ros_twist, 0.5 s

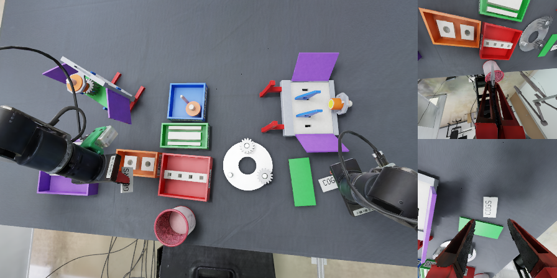R 264 -403 71, 1 0 -100, -94 -34 -1, 52. L 273 70 210, -28 -26 -93, 8 -97 24, 2. Camera 297 -210 676, 13 19 -97, 1 -98 -19

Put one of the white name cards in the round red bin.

right_twist: {linear: {x: 0.001, y: 0.000, z: -0.002}, angular: {x: -0.01, y: 0.00, z: -0.01}}
right_gripper: {position: 0.052}
left_twist: {linear: {x: -0.194, y: -0.108, z: -0.119}, angular: {x: -0.15, y: -0.04, z: -0.68}}
left_gripper: {position: 0.000}
